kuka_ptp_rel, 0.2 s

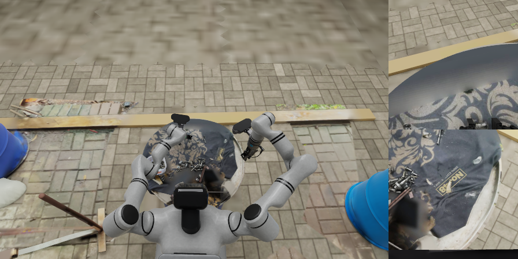R joints 59 58 -112 -78 -89 -106 184, 350 -281 161, 0 0 -100, 50 -86 0, 16. L joints -76 -114 90 38 153 67 -203, 551 38 24, 45 -12 -89, -26 -97 0, 30. Camera -156 -1 1227, 53 -1 -85, 0 -100 1

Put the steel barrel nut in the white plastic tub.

R: GRIP(15.6)
L: PTP_REL {A1 -0.93, A2 -0.27, A3 -0.23, A4 -2.90, A5 -0.25, A6 -1.98, A7 0.72}
L: GRIP(29.8)
